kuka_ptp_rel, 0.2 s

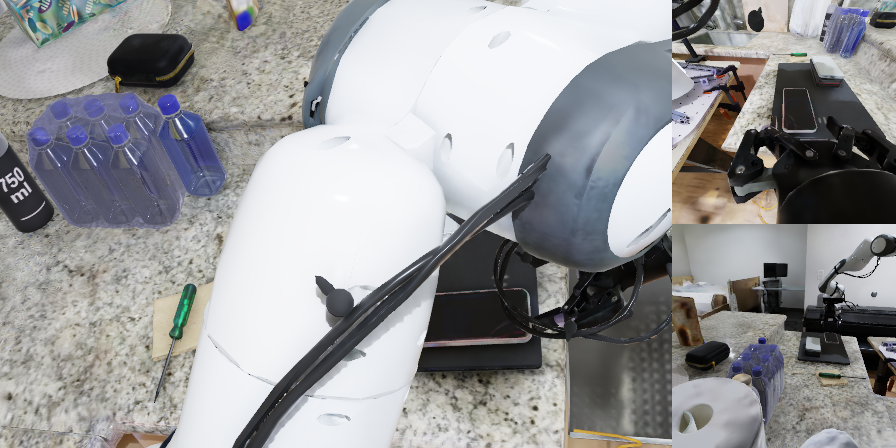R joints -45 36 -2 -107 39 91 25, 419 -203 71, 2 88 -48, 100 -3 -1, 88. Camera -144 -184 789, 69 21 -69, 6 -97 -24

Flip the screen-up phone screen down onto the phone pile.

PTP_REL {A1 0.08, A2 0.12, A3 -0.15, A4 0.09, A5 0.16, A6 -0.09, A7 -0.07}
